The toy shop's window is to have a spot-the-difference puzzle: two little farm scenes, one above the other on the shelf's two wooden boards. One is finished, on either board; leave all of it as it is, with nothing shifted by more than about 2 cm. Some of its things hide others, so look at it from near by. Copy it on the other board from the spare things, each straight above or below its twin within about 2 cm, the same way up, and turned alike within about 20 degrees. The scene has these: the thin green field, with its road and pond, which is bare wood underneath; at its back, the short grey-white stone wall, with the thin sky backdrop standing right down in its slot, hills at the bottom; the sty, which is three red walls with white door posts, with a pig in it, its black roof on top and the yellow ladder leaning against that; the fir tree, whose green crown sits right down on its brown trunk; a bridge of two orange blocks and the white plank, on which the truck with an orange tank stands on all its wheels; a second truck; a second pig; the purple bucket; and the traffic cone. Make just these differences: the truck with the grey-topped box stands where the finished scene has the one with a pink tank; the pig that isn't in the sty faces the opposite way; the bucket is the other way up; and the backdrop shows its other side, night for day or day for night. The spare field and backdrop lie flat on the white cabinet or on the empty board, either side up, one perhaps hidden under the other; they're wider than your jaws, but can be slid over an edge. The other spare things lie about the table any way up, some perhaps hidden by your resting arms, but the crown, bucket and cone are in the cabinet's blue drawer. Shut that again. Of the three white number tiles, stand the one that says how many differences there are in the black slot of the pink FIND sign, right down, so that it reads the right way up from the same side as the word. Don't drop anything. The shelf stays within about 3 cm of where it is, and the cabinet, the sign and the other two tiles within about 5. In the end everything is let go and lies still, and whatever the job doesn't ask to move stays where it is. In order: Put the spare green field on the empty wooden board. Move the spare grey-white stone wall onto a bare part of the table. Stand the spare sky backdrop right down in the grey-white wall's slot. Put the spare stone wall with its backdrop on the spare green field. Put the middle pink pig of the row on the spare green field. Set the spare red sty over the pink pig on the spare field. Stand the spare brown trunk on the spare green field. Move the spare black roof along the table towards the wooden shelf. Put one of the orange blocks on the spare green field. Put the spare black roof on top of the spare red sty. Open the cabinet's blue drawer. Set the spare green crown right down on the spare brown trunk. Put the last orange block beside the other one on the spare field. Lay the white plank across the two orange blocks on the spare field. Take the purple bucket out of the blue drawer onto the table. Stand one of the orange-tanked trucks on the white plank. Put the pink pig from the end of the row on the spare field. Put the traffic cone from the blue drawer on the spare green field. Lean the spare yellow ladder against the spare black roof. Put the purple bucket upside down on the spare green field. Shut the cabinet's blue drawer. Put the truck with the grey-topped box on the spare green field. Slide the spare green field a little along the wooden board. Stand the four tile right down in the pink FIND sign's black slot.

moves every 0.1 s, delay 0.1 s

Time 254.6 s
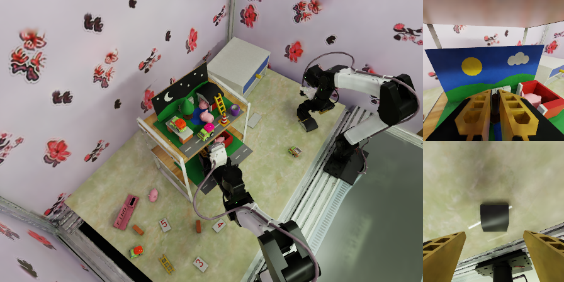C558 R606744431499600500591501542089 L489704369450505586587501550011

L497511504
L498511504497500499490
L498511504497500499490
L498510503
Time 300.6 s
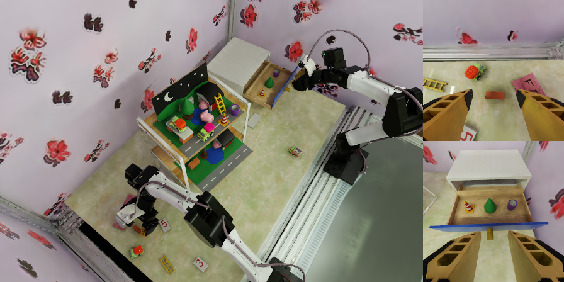C558 R582715461435561546557498582041 L429743309458571443420500560071

R461494535488506487508
R455525530483506482508
R456543524482505479500
R465534517487504484500
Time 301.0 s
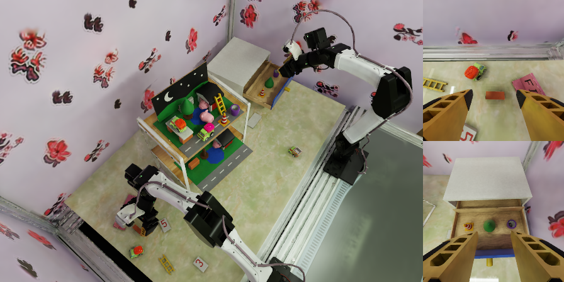C558 R567710471442571541557499582051 L429743309458571443420500560071

R473517514493502490500
R490514505496502494500
R500520499496501495500
R504524496495501495500
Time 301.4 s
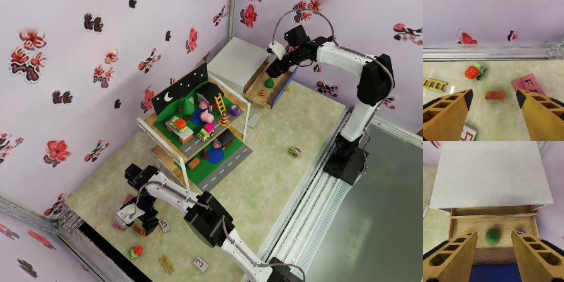C558 R559715474449579535557499582052 L429743309458571443420500560071

R504523496496501496500
R502517499497501497500
R501514500498501497500
R500510502
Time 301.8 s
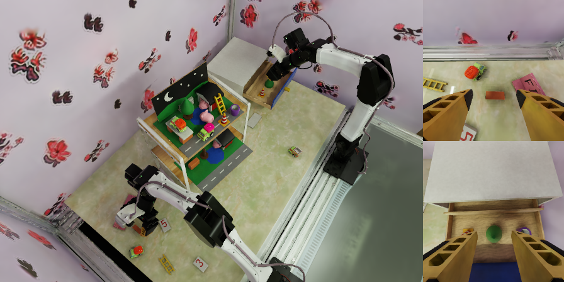C558 R560719473451580533557500582052 L429743309458571443420500560071

R499510502
R499510501
R499509501
R499506500
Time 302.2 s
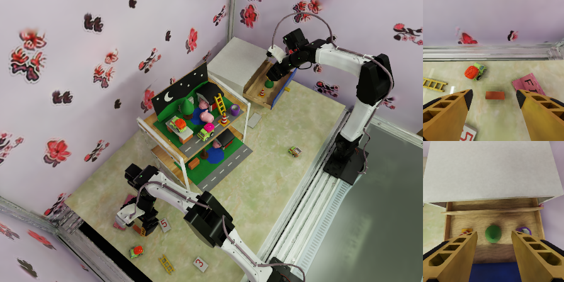C558 R560720473452581533557500582052 L429743309458571443420500560071

R499503500
hold
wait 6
R502501497497499496500
R504503493495498492500
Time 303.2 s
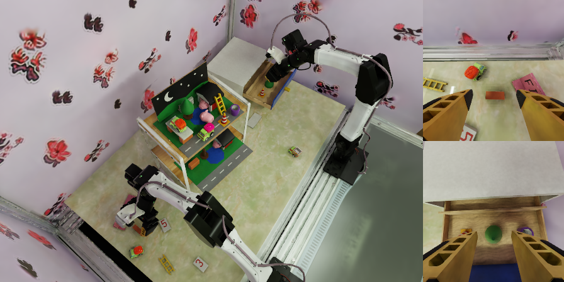C558 R560721473453582533557500582052 L429743309458571443420500560071

R502508495494498490500
R499509497495498491500
R499517500498498494500
R500523501499499497500
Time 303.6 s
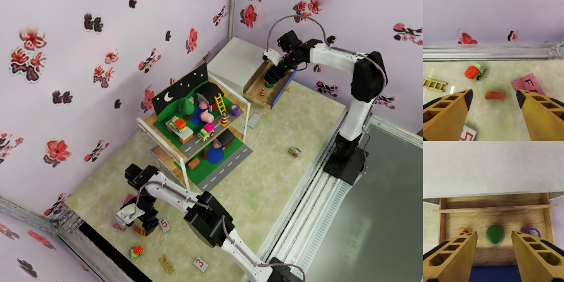C558 R559726472458586528557500582052 L429743309458571443420500560071

R502522500
R502520500500499498500
R501513501
R501507502
